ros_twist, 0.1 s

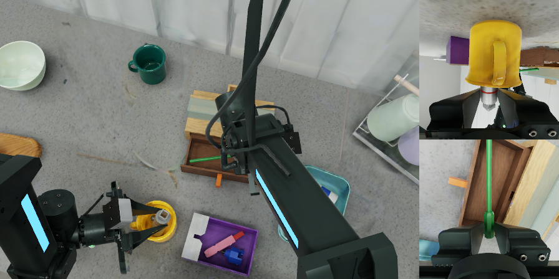R 487 -14 73, 29 -4 -96, 90 34 26, 16. L 308 120 93, 42 -88 -24, 89 44 -5, 28. Camera 210 0 780, 38 9 -92, 24 -97 0

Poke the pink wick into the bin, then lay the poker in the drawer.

right_twist: {linear: {x: 0.000, y: 0.000, z: 0.000}, angular: {x: 0.00, y: 0.00, z: 0.00}}
right_gripper: {position: 0.000}
left_twist: {linear: {x: 0.000, y: 0.000, z: 0.000}, angular: {x: 0.00, y: 0.00, z: 0.00}}
left_gripper: {position: 0.000}
